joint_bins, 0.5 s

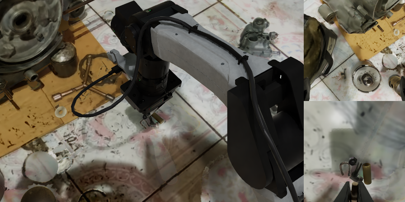R joints 30 130 108 -71 0 -7, 371 -63 49, -3 -2 -100, 60 -80 0, 10. L joints 12 78 97 -84 7 11, 275 316 299, 44 -4 -90, -2 -100 3, 98. Camera -9 -5 714, 51 -8 -85, -4 -100 7

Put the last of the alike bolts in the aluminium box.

103 105 102 126 129 132 15 128 128 128 128 128 128 255
